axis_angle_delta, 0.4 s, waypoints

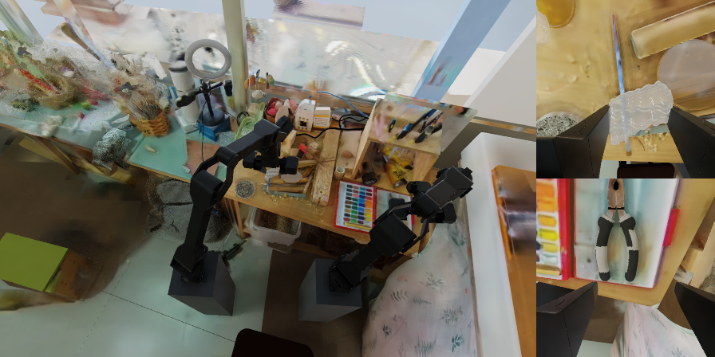R 187 -455 172, 0 1 -100, -3 -100 -1, 69. L 356 0 139, 4 -7 -100, -14 -99 7, 44. Camera -196 -16 1039, 50 3 -86, 6 -100 0

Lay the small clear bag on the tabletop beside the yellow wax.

right rotation: -0.53 0.75 -0.40 0.1; gripper: 6.9
left position: -5.8 -1.8 -0.8; rotation: 0.20 -0.21 -0.96 22.5; gripper: 0.0
